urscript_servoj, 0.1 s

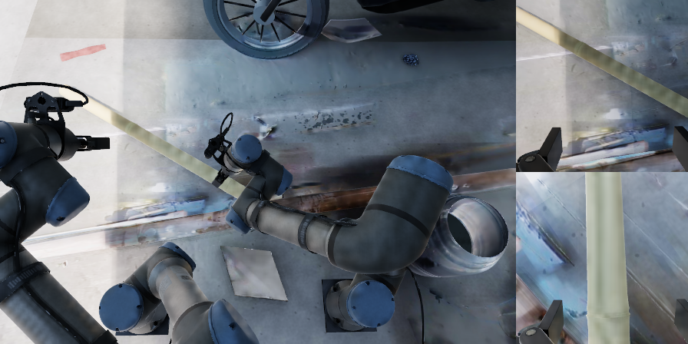R joints -34 -107 -117 -27 90 -1, 440 81 193, 18 27 -95, 83 -56 0, 87. L joints -44 -54 -110 -85 70 41, 375 394 531, 48 -1 -88, 0 -100 1, 88. Camera -6 1 1254, 39 -3 -92, -1 -100 3
servoj([-0.6003, -1.8717, -2.0362, -0.4726, 1.5749, -0.0162]) # right
rq_move(2) # right
servoj([-0.7720, -0.9409, -1.9267, -1.4831, 1.2159, 0.7204]) # left
rq_move(0) # left

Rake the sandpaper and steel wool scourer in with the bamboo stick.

servoj([-0.5912, -1.9171, -2.0069, -0.4586, 1.5813, -0.0343]) # right
rq_move(0) # right
